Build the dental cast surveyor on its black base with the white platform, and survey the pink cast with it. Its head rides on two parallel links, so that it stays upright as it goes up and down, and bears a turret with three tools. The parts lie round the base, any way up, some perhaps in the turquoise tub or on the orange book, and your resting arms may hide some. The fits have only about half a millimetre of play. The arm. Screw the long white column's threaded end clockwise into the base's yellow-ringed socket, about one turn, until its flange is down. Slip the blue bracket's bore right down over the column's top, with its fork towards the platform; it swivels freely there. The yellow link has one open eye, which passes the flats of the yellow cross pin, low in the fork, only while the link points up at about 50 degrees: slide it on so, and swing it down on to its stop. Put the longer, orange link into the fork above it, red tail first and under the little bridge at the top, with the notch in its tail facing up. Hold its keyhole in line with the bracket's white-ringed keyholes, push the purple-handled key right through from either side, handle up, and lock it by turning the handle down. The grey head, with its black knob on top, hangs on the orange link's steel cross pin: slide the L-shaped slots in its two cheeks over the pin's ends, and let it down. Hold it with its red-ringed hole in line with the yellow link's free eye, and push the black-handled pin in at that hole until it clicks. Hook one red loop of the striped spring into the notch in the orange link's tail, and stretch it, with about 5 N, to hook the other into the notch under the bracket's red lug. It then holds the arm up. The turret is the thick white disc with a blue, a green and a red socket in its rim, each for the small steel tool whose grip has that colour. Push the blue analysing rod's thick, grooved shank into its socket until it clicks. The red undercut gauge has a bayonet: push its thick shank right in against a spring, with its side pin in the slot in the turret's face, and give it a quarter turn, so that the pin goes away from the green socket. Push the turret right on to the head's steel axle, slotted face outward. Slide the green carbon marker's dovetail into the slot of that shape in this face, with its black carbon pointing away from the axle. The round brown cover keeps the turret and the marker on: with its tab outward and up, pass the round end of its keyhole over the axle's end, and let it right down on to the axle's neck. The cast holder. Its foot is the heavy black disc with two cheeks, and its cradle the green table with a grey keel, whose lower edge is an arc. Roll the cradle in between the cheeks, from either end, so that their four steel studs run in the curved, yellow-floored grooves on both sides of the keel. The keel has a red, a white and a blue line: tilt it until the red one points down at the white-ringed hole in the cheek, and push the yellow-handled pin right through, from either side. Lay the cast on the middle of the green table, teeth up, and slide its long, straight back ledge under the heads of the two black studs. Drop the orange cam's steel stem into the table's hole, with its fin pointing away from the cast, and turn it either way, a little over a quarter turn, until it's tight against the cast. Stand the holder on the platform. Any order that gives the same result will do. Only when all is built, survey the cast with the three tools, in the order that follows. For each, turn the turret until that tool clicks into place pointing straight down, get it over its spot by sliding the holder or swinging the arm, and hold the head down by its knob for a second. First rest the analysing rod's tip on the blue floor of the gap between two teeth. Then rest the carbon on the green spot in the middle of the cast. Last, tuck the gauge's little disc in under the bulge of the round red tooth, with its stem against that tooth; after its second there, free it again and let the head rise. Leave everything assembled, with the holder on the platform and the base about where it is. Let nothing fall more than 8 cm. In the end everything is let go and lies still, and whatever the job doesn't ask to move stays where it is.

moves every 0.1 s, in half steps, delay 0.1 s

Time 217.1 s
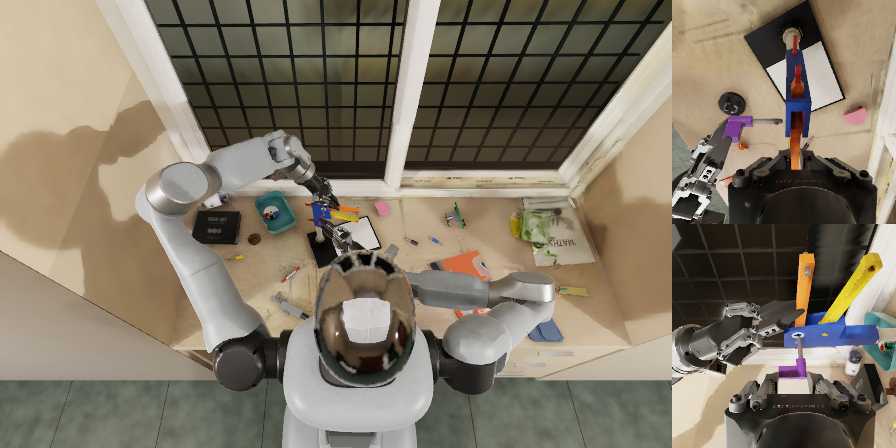C559 R489751403429500570499600499033e627735330 L502756413553585496514496599012e418648353

hold
R501504498
R501504498
hold
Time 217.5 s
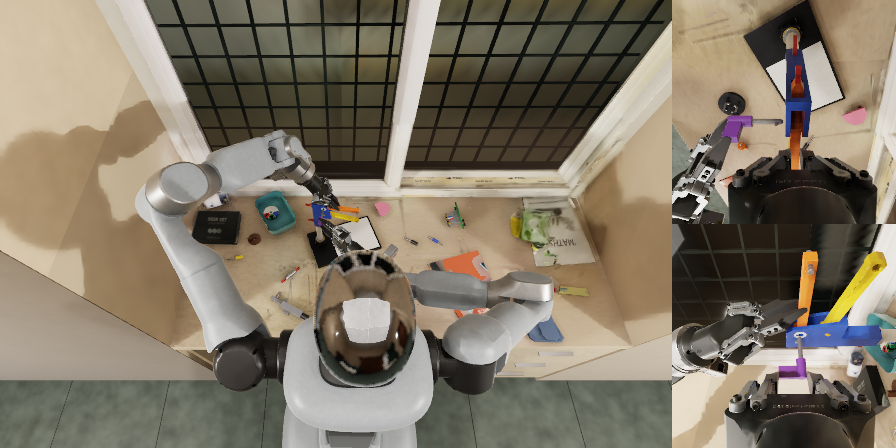C559 R488750403429499570499600500033e627736331 L502756413553585496514496599012e417648353

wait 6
R502502501
R502502504
R503500507
R503500507e500512486
R501498508e500514486
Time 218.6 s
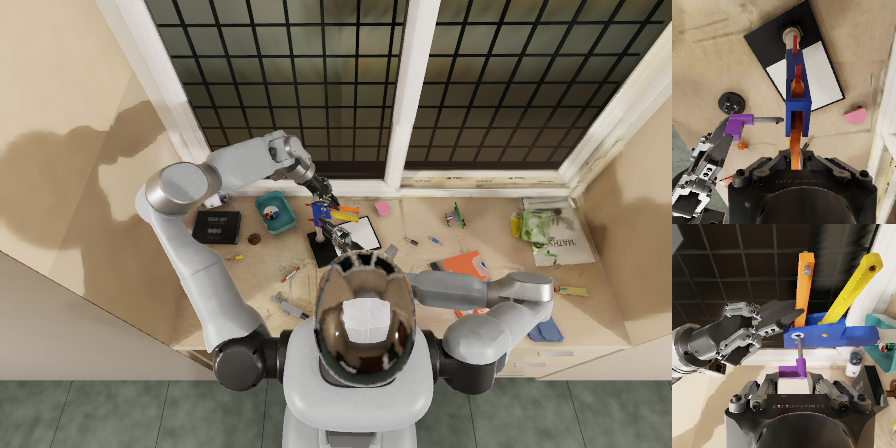C559 R488751404429499570499600500033e627736330 L502756413553585496514496599011e417648353

R504502508
R503500507
R501500506
R503500507
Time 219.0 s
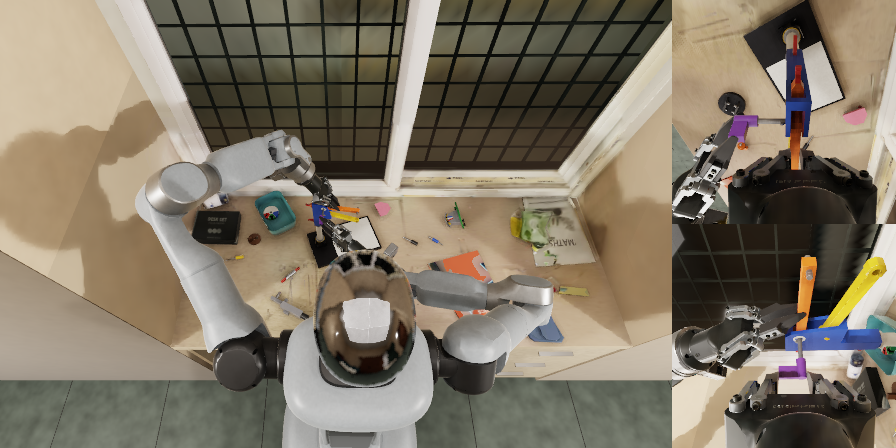C559 R489751405429499570499600500033e626737329 L502756413553585496514496599011e417648353

R501500508
R501500508e499510492
R501500508e500510490
R501500508
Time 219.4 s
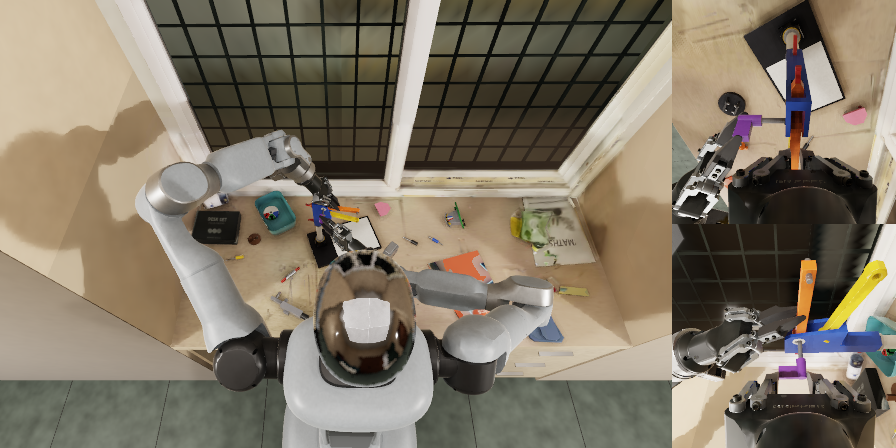C559 R489751406429500570499600500033e626738328 L502756413553585496514496599011e417648353

R503500509
R503500507
R501500506
R502500504
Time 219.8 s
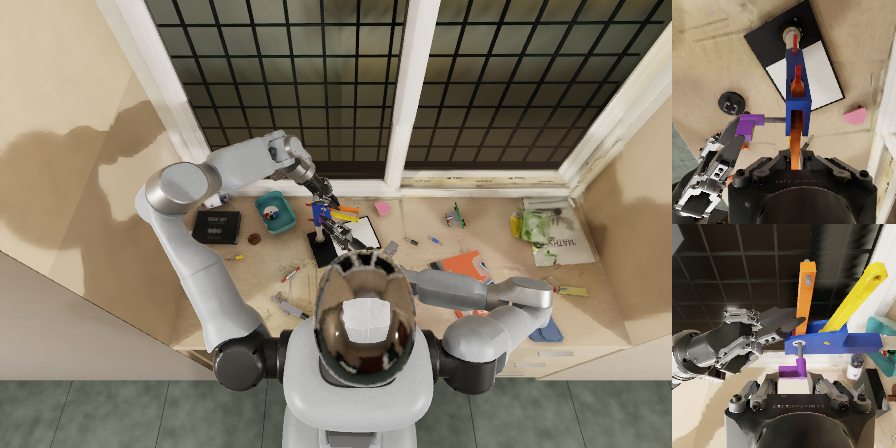C559 R489751406429499570499600500033e626739328 L502755413553585496514496599011e417648353

R502500504
R502500504
R502500504
R502500504
R502500504
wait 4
R501500506
R501500508
R502500511
R502500511
R502500511
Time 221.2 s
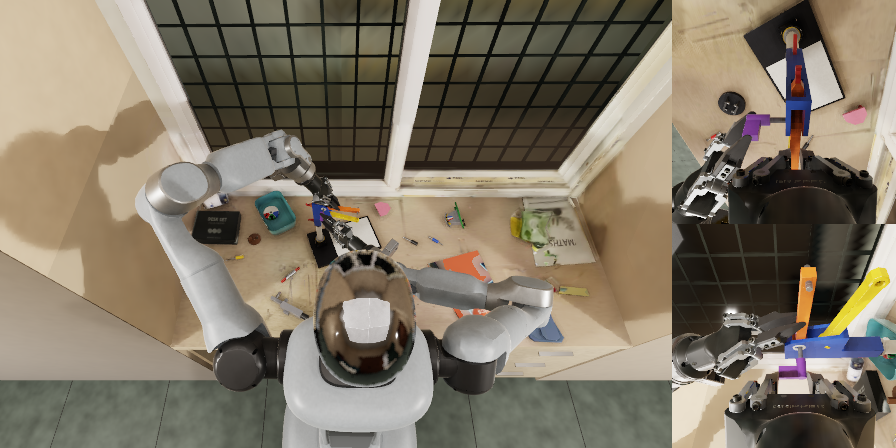C559 R489751408429500570499600500033e626738328 L502755413553585496514496599011e417648353

R503500509
R503500509
R502500511e497510493
R504500512e497510493
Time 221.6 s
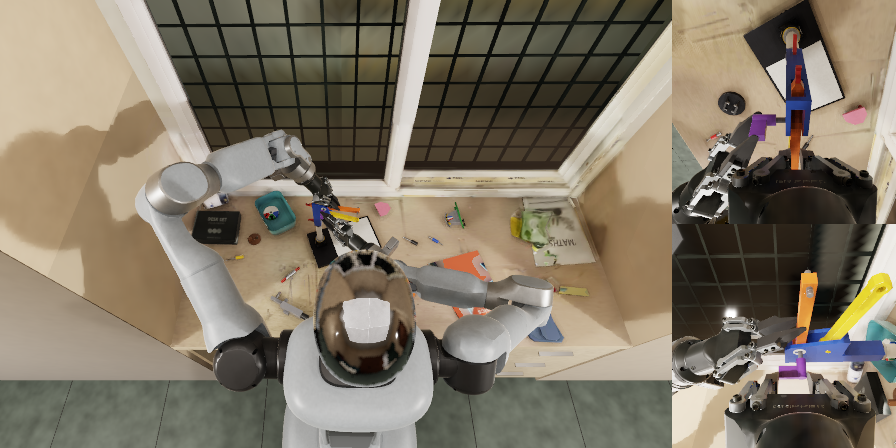C559 R490751410429500570499600500033e626738328 L502755413553585496514496599011e417648353

R503500509
R503500509
R502500511
R503500509
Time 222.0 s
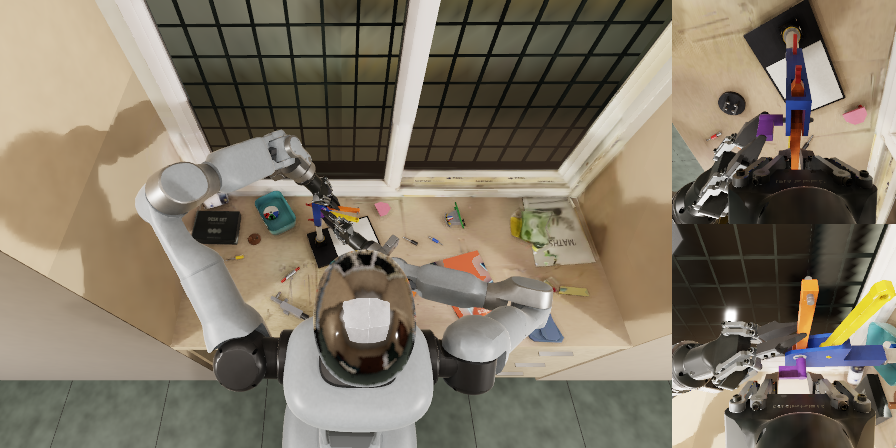C559 R490751411429500570499600500033e626739328 L502755413553585496514496599011e417648353

R502500504
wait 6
R502500501502498511490
R504498501504494522490
R504500501505496531490
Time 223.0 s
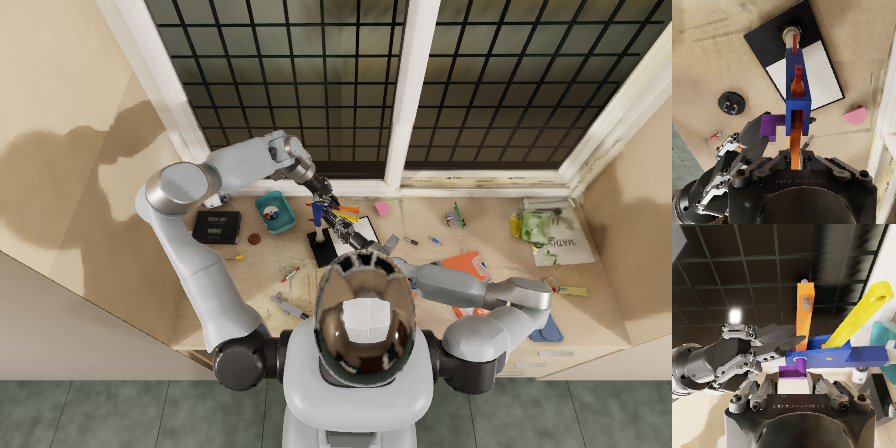C559 R490751412428495569494600500033e625741327 L502755413553585496514496599011e417648353

R504500501506500533490
R504502501506500533490
R504502501506500536490
R504502501506502536490e454556475 L497506500500500510490
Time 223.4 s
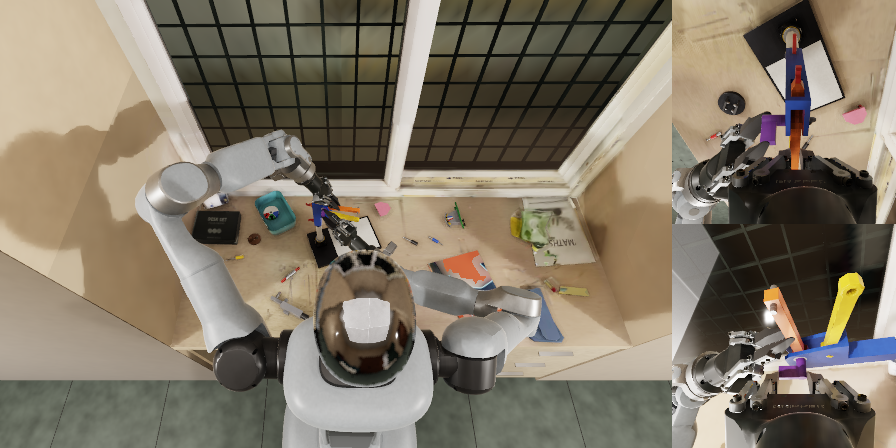C559 R492751412430475567470595505033e620748323 L502755413553585496514496599011e418647353

R504502501505502535490e450556474 L497510500499500519490
R504502501505500535490 L497510500501500523490
R504502501506500536490 L496510499503500524490
R502502501502500521490 L497508500502500514490
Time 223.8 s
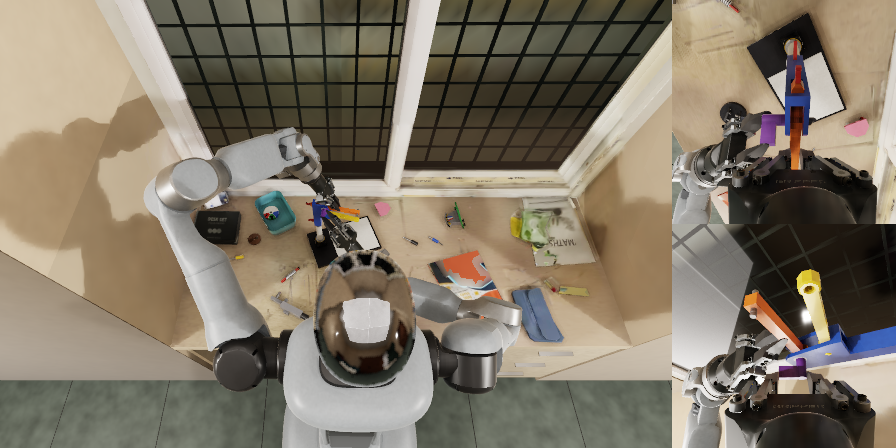C559 R493752411439456566448585509033e611758320 L502757413542591496515497599011e423645354

R500500503500500507490 L497502500
hold
hold
hold
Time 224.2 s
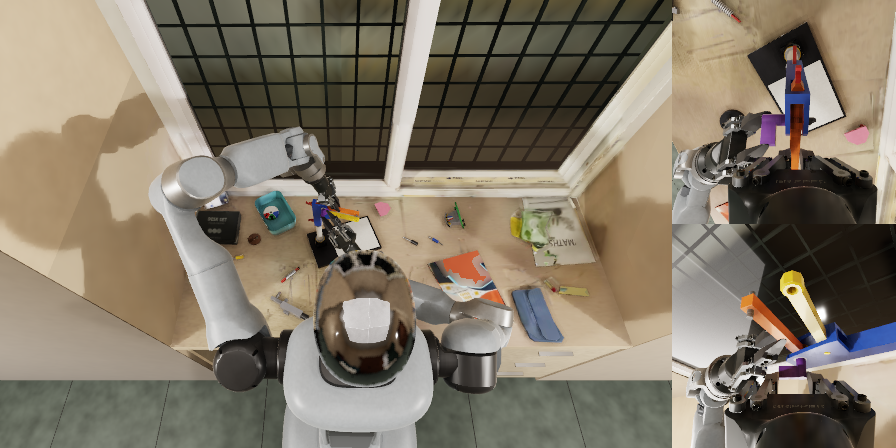C559 R493752411442452566443581509033e607760320 L502757413538592497515497599011e426643354

R502500501499500502514 L500500500500500500514
R502500501500500500509 L500502500500500500509
R500500500500500500507 L500500500500500500506
R498496496 L503498500
R498496496 L504498501
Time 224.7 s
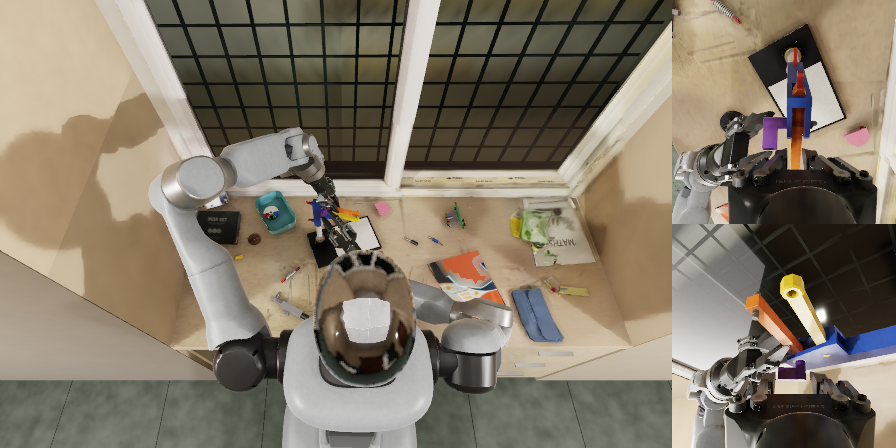C559 R493753412442452566443581510041e607760320 L501758413538592497515497599018e426643354

R498496496 L504498501
R498496496 L504498501
R498496496 L504498501
R498498496 L504498501
L504498501
L503498500
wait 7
R514512483
R531526466
R548536463498502496500
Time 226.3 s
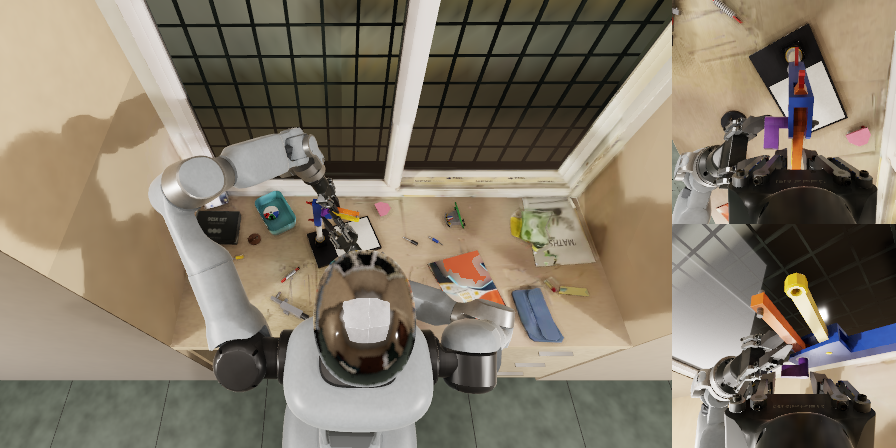C559 R494752411443451566442581510041e608760319 L501758413538592497515497599018e426643354

R555536470497502493500
R550526477497502493500
R554526482494504488492e545480456
R560524484493506483492e554472450
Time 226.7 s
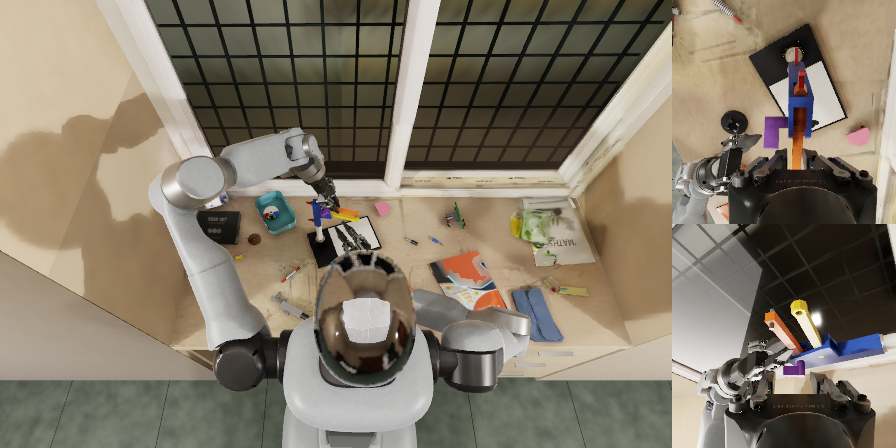C559 R505760404441455568446584509040e618756312 L501758413538592497515497599018e426643354

R562524487491508481494
R555520487489510478490
R552518488488512472491
R544510489487512469486
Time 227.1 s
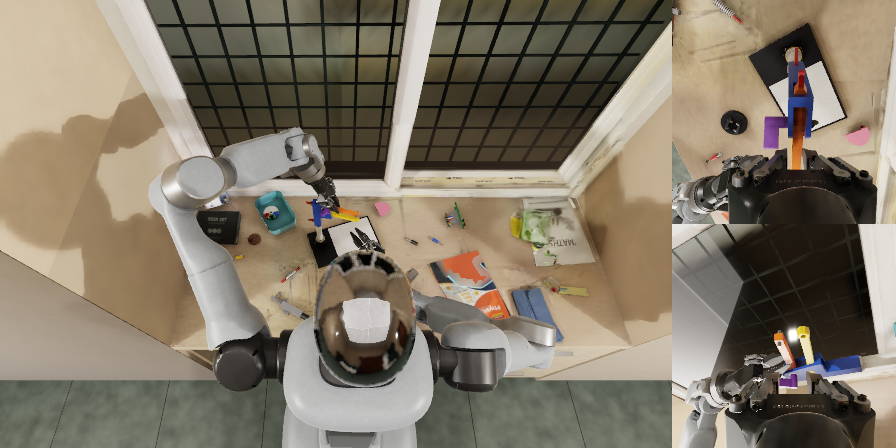C559 R517765402440470574461592506029e628749304 L501758413538592497515497599018e426643354

R532506493485512470490
R516496494486512471486
R507492497486512471491
R494486498486510471485e512484494
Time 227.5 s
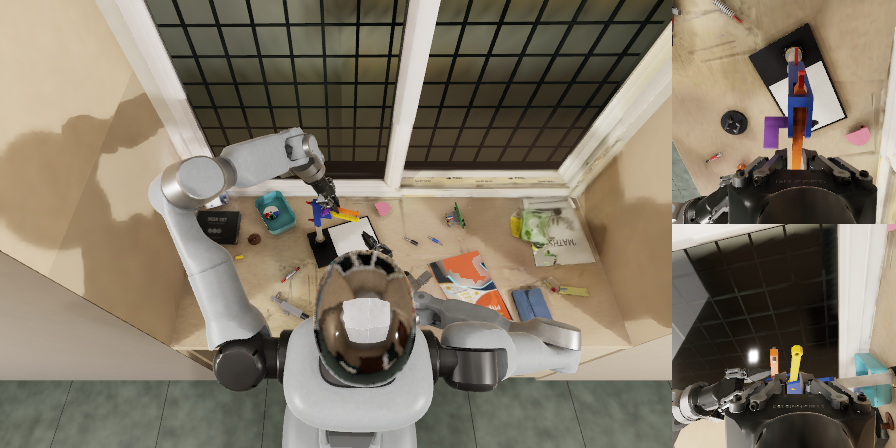C559 R524767401444492582484599498013e637740300 L501758413538592497515497599018e426643354

R484482499488510472490e503496500
R474476502488512472500
R462472502486512471500
R442460503488510472500
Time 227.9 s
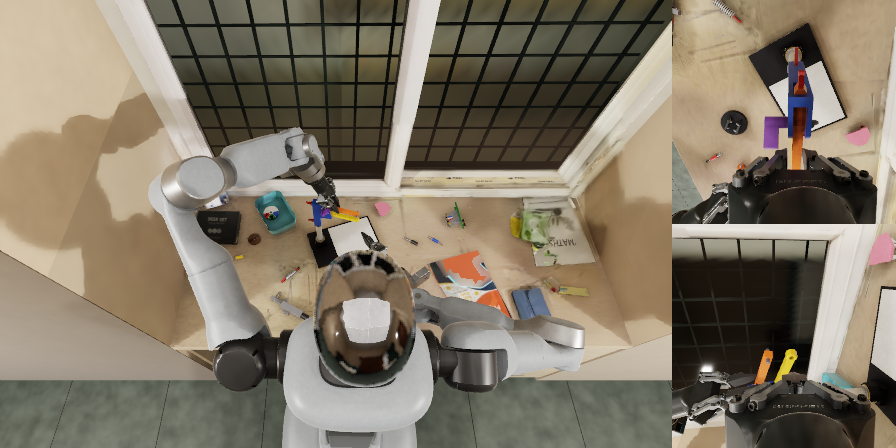C559 R522766402453514587507599487000e636740303 L501758413538592497515497599018e426643354

R431456505489508473500e424578547
R423454505490508479500e398602531
R428460506488510482500e382594547
R431462505490508486500
